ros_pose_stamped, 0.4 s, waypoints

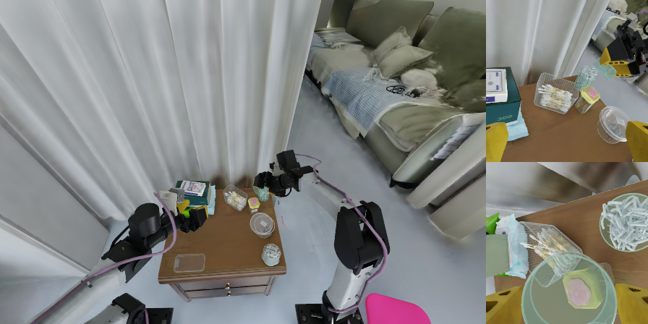R 424 -118 146, 38 51 -77, -3 -83 -56, 64. L 287 133 227, 76 -59 -27, -48 -80 36, 85. Camera -89 -11 822, 70 -3 -71, -2 -100 2
right_pose: {position: {x: 0.4240, y: -0.1180, z: 0.1456}, orientation: {x: -0.938, y: 0.073, z: -0.183, w: 0.284}}
right_gripper: {position: 0.0641}
left_pose: {position: {x: 0.2875, y: 0.1325, z: 0.2275}, orientation: {x: 0.791, y: -0.109, z: 0.523, w: 0.298}}
left_gripper: {position: 0.0847}

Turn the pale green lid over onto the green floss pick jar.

right_pose: {position: {x: 0.4696, y: -0.1406, z: 0.1234}, orientation: {x: -0.939, y: 0.014, z: -0.341, w: 0.030}}
right_gripper: {position: 0.0509}
left_pose: {position: {x: 0.2681, y: 0.2584, z: 0.2185}, orientation: {x: 0.923, y: -0.048, z: 0.369, w: 0.094}}
left_gripper: {position: 0.0850}
